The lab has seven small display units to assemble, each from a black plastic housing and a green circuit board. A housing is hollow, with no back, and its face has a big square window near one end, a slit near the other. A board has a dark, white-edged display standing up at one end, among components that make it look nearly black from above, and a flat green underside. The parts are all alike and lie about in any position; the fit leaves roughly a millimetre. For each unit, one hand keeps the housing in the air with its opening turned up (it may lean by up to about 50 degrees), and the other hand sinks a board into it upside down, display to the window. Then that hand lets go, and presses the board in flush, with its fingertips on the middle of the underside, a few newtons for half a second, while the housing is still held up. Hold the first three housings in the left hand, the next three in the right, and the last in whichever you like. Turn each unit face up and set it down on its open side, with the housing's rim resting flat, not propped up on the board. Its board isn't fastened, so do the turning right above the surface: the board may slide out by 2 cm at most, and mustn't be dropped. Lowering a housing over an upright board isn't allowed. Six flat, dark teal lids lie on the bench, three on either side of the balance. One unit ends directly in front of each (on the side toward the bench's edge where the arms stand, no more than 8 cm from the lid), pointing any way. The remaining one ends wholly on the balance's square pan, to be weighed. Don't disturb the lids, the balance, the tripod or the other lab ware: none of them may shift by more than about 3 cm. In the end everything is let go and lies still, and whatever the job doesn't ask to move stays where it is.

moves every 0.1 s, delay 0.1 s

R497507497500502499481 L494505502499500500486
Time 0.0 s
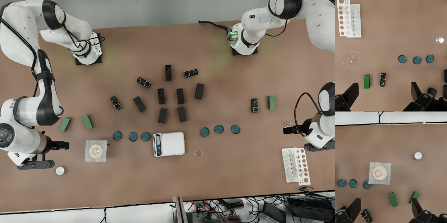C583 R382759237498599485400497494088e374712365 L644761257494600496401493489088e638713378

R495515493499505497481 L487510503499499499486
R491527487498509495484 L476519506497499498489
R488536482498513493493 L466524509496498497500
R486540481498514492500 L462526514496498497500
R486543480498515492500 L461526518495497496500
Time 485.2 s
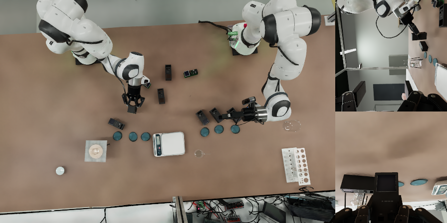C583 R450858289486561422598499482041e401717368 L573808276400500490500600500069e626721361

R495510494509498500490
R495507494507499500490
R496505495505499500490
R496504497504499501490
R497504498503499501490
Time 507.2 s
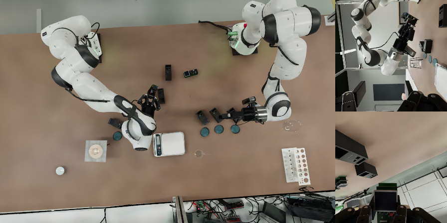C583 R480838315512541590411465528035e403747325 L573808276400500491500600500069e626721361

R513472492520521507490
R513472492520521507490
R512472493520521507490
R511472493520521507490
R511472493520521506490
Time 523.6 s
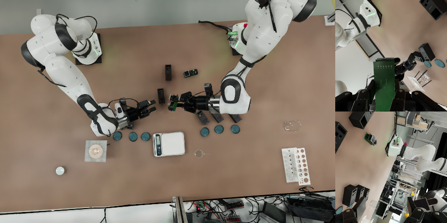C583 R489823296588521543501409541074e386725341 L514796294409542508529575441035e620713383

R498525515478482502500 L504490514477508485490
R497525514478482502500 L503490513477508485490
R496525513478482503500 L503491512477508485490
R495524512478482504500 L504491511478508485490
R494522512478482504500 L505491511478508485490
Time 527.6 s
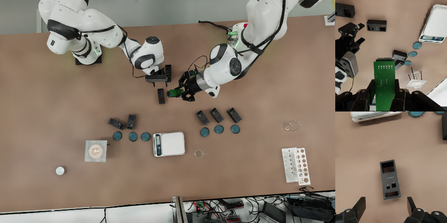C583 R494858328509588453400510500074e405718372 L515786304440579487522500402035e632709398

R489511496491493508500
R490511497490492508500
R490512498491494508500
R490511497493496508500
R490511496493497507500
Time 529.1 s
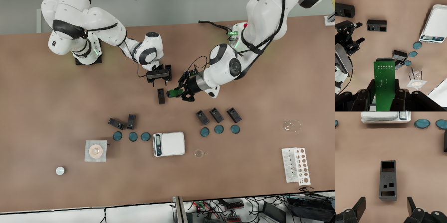C583 R492861329507582443401500488074e409719374 L515786304440579487521500402035e631709398

R502498499
R502498499
R502498499
hold
hold
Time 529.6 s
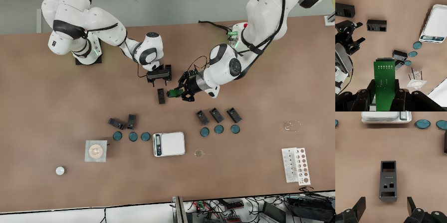C583 R492861329508582443401500487074e409719373 L515786304440579487521500402035e631709398

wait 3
R500503497
R500506493
R501512485
R503519479
R505524476
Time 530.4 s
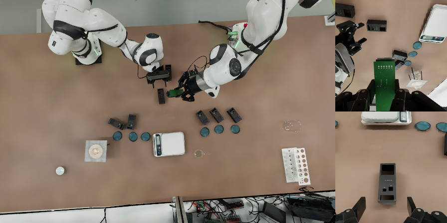C583 R492861326507581442401499486074e410720373 L515786304440579487521500402035e631709398

R507528477
R507523485502501498500
R507523489502501498500
R507521492502501498500
R507517495503501497500
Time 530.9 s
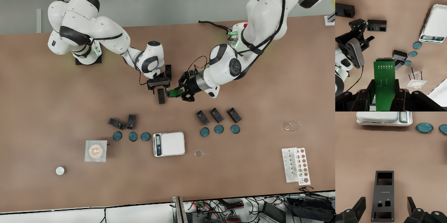C583 R492868318506580441401497486074e415724368 L515786304440579487521500402035e631709398

R506516494503501497500
R506515494503501497500
R505514494503501497500
R505513495503501497500
R504511498503501497500
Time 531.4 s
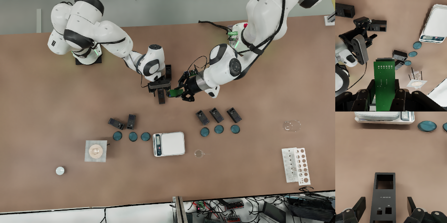C583 R493872315505581441401496486074e418727366 L515786304440579487521500402035e631709398

R504511498503501497500
R504511498503501497500
R504511498503501497500
R504510499503501497500
R504508500503501497500
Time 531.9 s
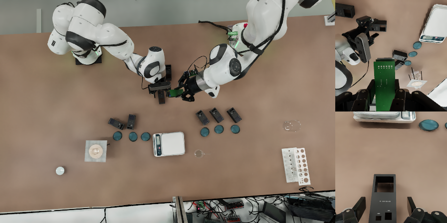C583 R493874313505581441401496486074e420728365 L515786304440579487521500402035e631709398

R504506502503501496500
R503505503502501496500
R503505503502502497500
R502505503503502497500
R502504503503501498500
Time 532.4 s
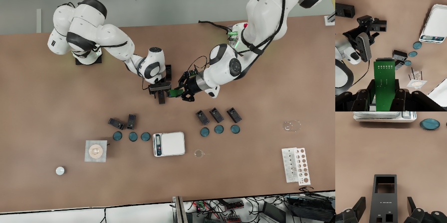C583 R494875313506581441401498486074e420729364 L515786304440579487521500402035e631709398

R501503502
hold
hold
hold
hold
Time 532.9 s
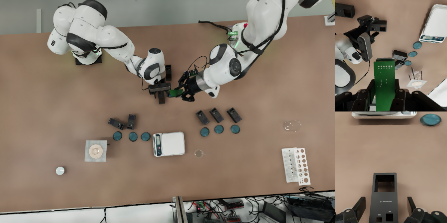C583 R494876313507582443401500487074e420729364 L515786304440579487521500402035e631709398

hold
hold
hold
hold
R500499499499500500460
R500500499499500500460
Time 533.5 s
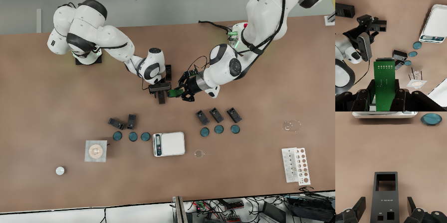C583 R494876314507582443401500487073e420729363 L515786304440579487521500402035e631709398

R500500499499500500460
R500500499499500500460
R499500499499500500460
R499500499500500500460
R499499499500501500460
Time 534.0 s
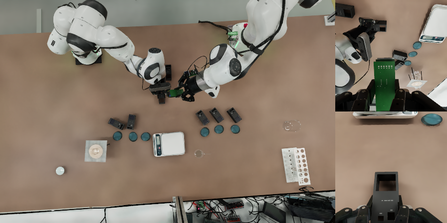C583 R494876313508582443401500487041e420729363 L515786304440579487521500402035e631709398

R499499500500501500460
R499499500500501500460
R499499500
hold
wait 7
R500498500
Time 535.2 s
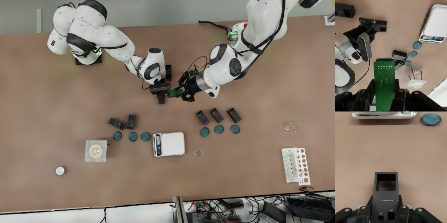C583 R494876313507582443401500488041e420729363 L515786304440579487521500402035e631709398

R500491500
R500484500
R500470500
R499458500
R493451501502501501490
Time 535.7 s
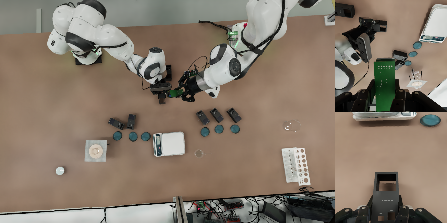C583 R495873313507582443401501489041e418728364 L515786304440579487521500402035e631709398

R487448503505504501490
R480452506510509500490
R475456508514513499490
R474461509516515498490
R474464510517516497490
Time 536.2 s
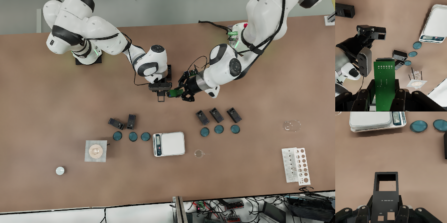C583 R494859314503587451400503499041e409721367 L515786304440579487521500402035e631709398

R477468510517516495490
R480470511517516494490
R484472511517516493490
R486474511517516492490
R490476510517515490490
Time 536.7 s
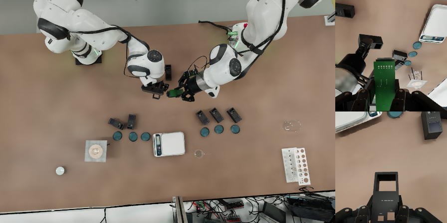C583 R489847318501597475404507526041e399715372 L515786304440579487521500402035e631709398

R492477509517514489490
R495479508518513488490
R497480507518513488490
R500482506518512487490
R502483506517512486490
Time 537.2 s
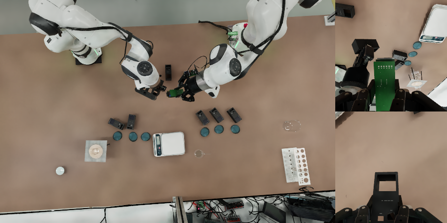C583 R489840322513599499412512547041e393713374 L515786304440579487521500402035e631709398

R504484505517512486490
R504485504517511485490
R505485502517511485490
R506485499517511484490
R507485497516511484490
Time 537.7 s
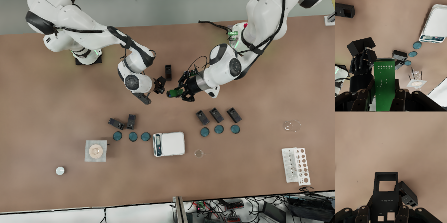C583 R493836325534592519424515563041e391712374 L515786304440579487521500402035e631709398

R508485495516511483490
R510485493516511482490
R511485491516511482490
R511487488516511481490
R511489487515510481490
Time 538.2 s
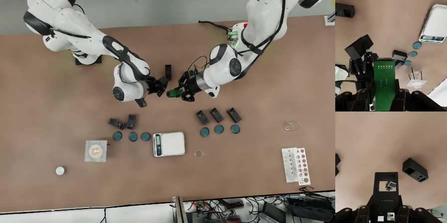C583 R498830325557576531438515577041e390713373 L515786304440579487521500402035e631709398

R512491484515510481490
R512492483514510481490
R513492481514510480490
R514492480514510479490
R513492478513509479490
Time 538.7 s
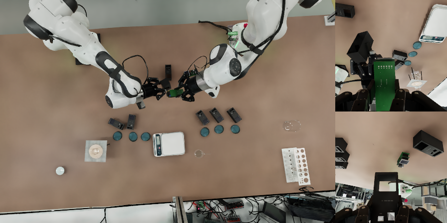C583 R504824323578551536452513587041e391714368 L515786304440579487521500402035e631709398

R513492476513509479490
R513492474513509478490
R513492473512509478490
R513493472512508478490
R513494472512507478490
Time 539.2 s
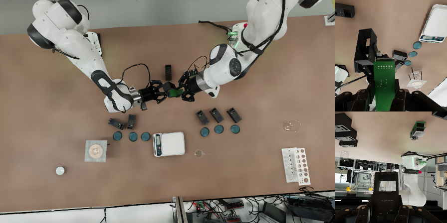C583 R509818317593519532466510593041e394718358 L515786304440579487521500402035e631709398

R513494472512506478490
R513495472512506477490
R513496473512506478490
R513497474512505479490
R511500478509503483490
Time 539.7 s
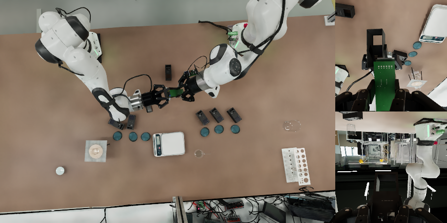C583 R514811310596486525476504597041e398725346 L515786304440579487521500402035e631709398

R509501482507502487490
R506504486505501492490
R503505491503501496490
R501506494
R500505496
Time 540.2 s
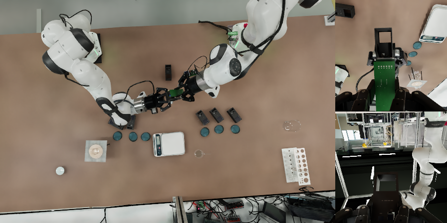C583 R516810305593470521478501598041e401733338 L515786304440579487521500402035e631709398

R500505497
R500506497
R500506497
R500506498
R500505499
R501503500
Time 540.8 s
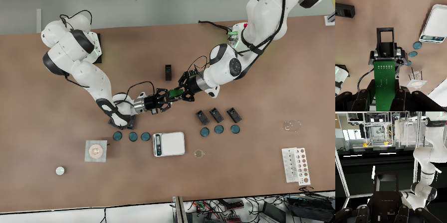C583 R516811304593469520479500598041e401733337 L515786304440579487521500402035e631709398

hold
hold
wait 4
L502503500499499500490
L505506501498498500490
L511512502496496499490
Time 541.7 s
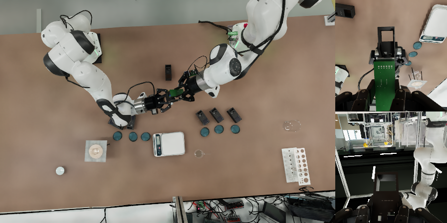C583 R516811304593470520479500598041e401734336 L515787304440579487521500402035e632709398

L516518503493494498490
L519521504492493498490
L519521505492493497490
L517517505493493497490
L515513504493493498490
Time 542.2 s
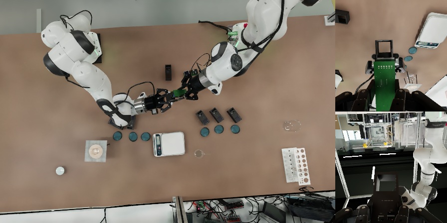C583 R516812304593470520479500598041e401734336 L520794305442579480526494404035e634708401

L512510502494494498490
L511509500495495498490
L507507498496496498490
L504505497496496498490
L500504496497497499490
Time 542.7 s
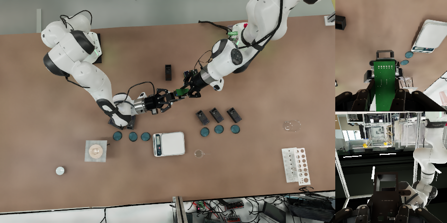C583 R516812304593470520479500598041e401734336 L524798307444578474530490405035e636708403

L498504496497497499490
L498504495498497499490
L496504495498497499490
L496504495498497499490
L495504494498498499490
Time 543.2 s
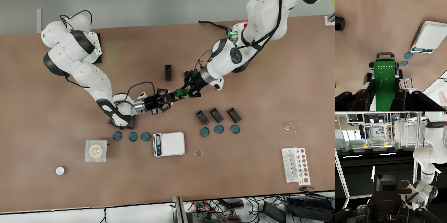C583 R516811304593470520479500598041e401734336 L524799308444578473530489405035e636708403

L496504494498498499490
L496503493498498499490
L496503493498498499490
L496503493498498499490
L496503493498498499490
L496503494
L497502495
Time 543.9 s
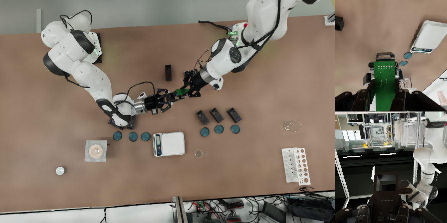C583 R516811304593470520479500598041e401734336 L524800307444578472531488406035e635708403

L498500496
L499498496
L499497497
L499497498
L498498500
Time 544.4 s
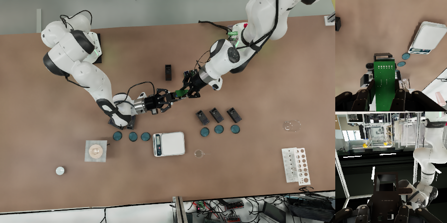C583 R516811304593470520479500598041e401734336 L523801306445578470532487406035e634708402

hold
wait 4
L500501501
L499502501
L499503501
L498504501500499500490
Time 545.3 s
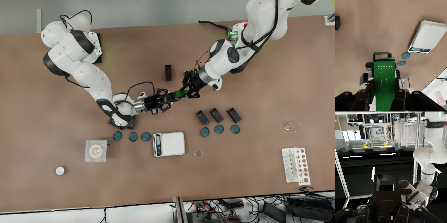C583 R516811304593470520479500598041e401734336 L523800306445578470532487406035e633708402

L498504501
L497503501
L498503500
L498502499
L499501498
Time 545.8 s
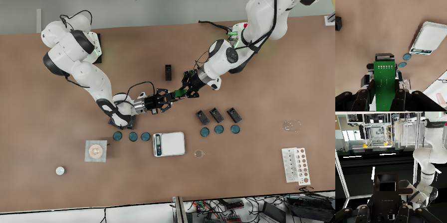C583 R516811304593470520479500598041e401734336 L522802307446579471532488406035e633708401

L499500498
L499500498
L499499498
L499499498
L499500498
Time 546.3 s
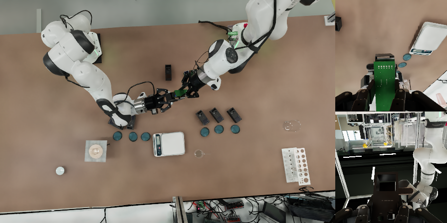C583 R516811304593470520479500598041e401734336 L522802307446579471532487406035e632708401

hold
hold
hold
hold
hold
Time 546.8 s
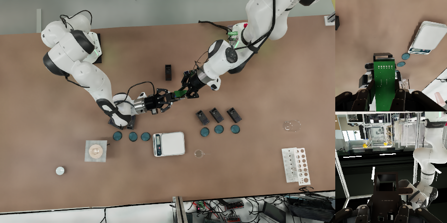C583 R516811304593470520479500598041e401734336 L522802306446578470533486407035e632708401

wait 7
L501500502
L501501503
L501501504
L501501505
L501501504
L501500504
L501500503
L501500503
L501500503
L501500503
L501500503
L501500503
L501500503
L501500502
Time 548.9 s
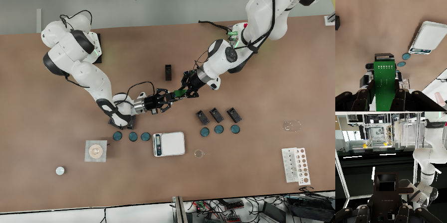C583 R516812304593470520479500598041e401734337 L522803307446578469533486407035e632708401

hold
hold
hold
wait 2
L500499499501500501490
L500500499502501502490
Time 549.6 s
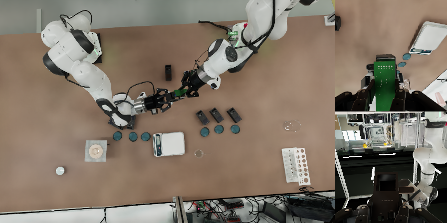C583 R516811305593470520479500598041e401733337 L522803307446578470533487407035e632708401

L499500499502502502490
L499501498502503501490
L498501498502503500490
L498501498502503500490
L498501498502503499490
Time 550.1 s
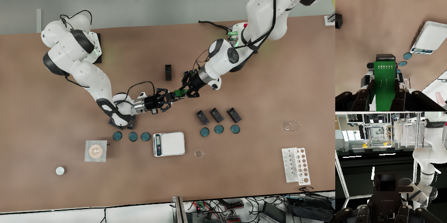C583 R516811305593470521478500598041e401733337 L522803307444577471534489406035e633708401

L498501498501503499490
L498502498
L498502498
L498501498
L498501498
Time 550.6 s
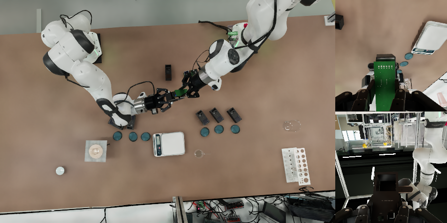C583 R516811305593470521478500598041e401733337 L522803307444578473532490406035e633708401

L497501498
L497502498
L498501498
L498501498
L498501499
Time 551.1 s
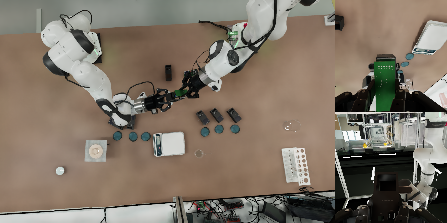C583 R516811304593470520479500598041e401733337 L522803307444578474531490405035e632708400

hold
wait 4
L499500499
L499501499501500499490
L499502499
L499503499501501499490
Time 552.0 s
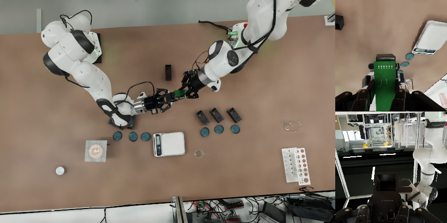C583 R516811304593470520479500598041e401734337 L521803307444578474531490405035e632709400

L499503499502502499490
L499504499502503499490
L500504499503503499490
L500504499503503500490
L500503499503502500490
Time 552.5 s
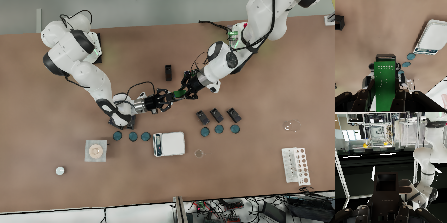C583 R516811304593470520479500598041e401734337 L521804306443579476529492405035e631709399

L501502499
hold
hold
hold
hold
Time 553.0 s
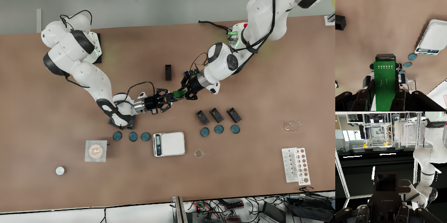C583 R516811304593470520479500598041e401734336 L521805306443579478528493404035e630709398

hold
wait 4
L501501500
L500501500501501499490
L500501500502502499490
L499501499503502499490
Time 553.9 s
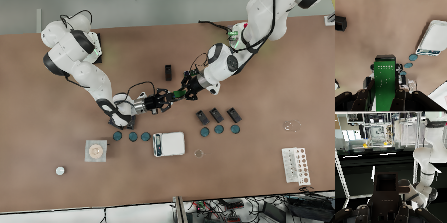C583 R516811304593470520479500598041e401734336 L521805306443580479527494404035e630709398

L499501499503503499490
L499501499503503499490
L498501499503502499490
L498501499503502499490
L498501499503502499490
